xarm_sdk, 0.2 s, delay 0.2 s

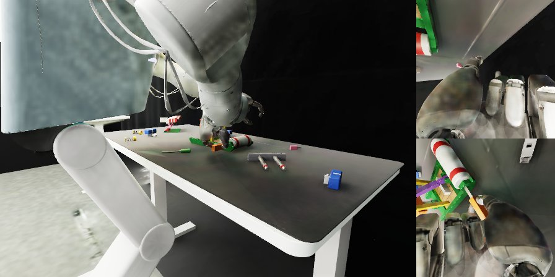R 373 -143 26, 72 15 -67, 14 -99 -7, 12, tips -33 -86 198, -30 -102 197, -18 -75 101, 2 -78 93, 20 -85 82. L 645 -71 101, 48 -17 -86, 85 -13 50, 50, tips -52 71 198, -51 132 199, -21 77 100, 0 79 94, 18 86 83. Camera -139 -683 200, 63 75 -19, 77 -64 0
right.set_servo_cartesian([373.5, -143.1, 26.3, -174.0, -47.4, 3.7])
right.set_gripper_position(103)
right.move_thumb(-33.1, -86.0, 197.5)
right.move_index(-30.1, -102.0, 197.3)
right.move_middle(-17.5, -75.4, 101.5)
right.move_ring(2.3, -77.6, 93.4)
right.move_little(20.0, -84.8, 81.7)
left.set_servo_cartesian([644.7, -71.0, 101.0, 149.6, 4.7, 78.9])
left.set_gripper_position(452)
left.move_thumb(-51.6, 71.1, 198.3)
left.move_index(-51.2, 131.5, 199.1)
left.move_middle(-20.6, 77.5, 100.0)
left.move_ring(-0.4, 79.2, 93.9)
left.move_little(17.9, 86.0, 82.7)

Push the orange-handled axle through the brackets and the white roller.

right.set_servo_cartesian([376.5, -143.1, 26.8, -173.8, -47.0, 3.9])
right.set_gripper_position(0)
right.move_thumb(-33.2, -85.7, 197.7)
right.move_index(-30.1, -101.9, 197.3)
right.move_ring(2.3, -77.5, 93.5)
left.set_servo_cartesian([644.7, -70.9, 100.8, 149.6, 4.6, 78.9])
left.set_gripper_position(475)
left.move_thumb(-51.5, 71.3, 198.2)
left.move_index(-51.0, 131.2, 199.1)
